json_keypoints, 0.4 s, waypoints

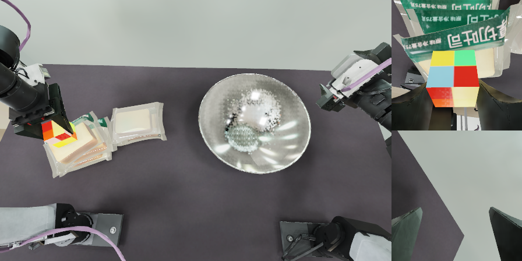R 363 -309 207, 89 38 -24, 41 -47 78, 86. L 220 356 139, -4 -3 -100, 43 -90 1, 49. Camera 55 0 561, 39 4 -92, 4 -100 -2
{"right": {"points": [255.7, -354.3, 236.4, 341.2, -284.3, 165.9, 384.7, -334.3, 248.4]}, "left": {"points": [225.0, 360.2, 258.5, 235.0, 325.0, 139.2, 205.1, 387.0, 138.2]}}

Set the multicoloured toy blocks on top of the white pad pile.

{"right": {"points": [240.8, -395.3, 172.7, 314.5, -307.3, 109.0, 334.2, -312.6, 213.6]}, "left": {"points": [219.2, 360.0, 250.0, 222.5, 347.6, 130.0, 212.4, 370.5, 130.0]}}
